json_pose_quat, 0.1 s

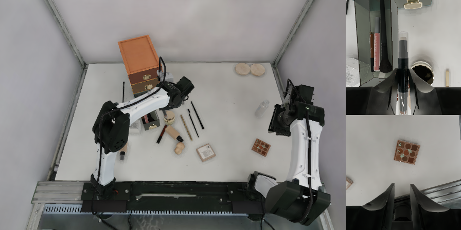R 202 -374 196, 40 -14 -91, -33 -94 0, 23. L 374 78 121, 61 34 -71, 31 -93 -18, 15. Camera -171 12 940, 51 2 -86, 1 -100 -1
{"right": {"position": [0.202, -0.374, 0.196], "rotation": [0.036, 0.963, -0.163, 0.214], "gripper": 0.023}, "left": {"position": [0.374, 0.078, 0.121], "rotation": [0.142, -0.918, -0.115, -0.352], "gripper": 0.015}}

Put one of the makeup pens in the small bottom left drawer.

{"right": {"rotation": [0.036, 0.962, -0.163, 0.215]}, "left": {"position": [0.389, 0.143, 0.117], "rotation": [0.149, -0.912, -0.114, -0.365], "gripper": 0.000}}
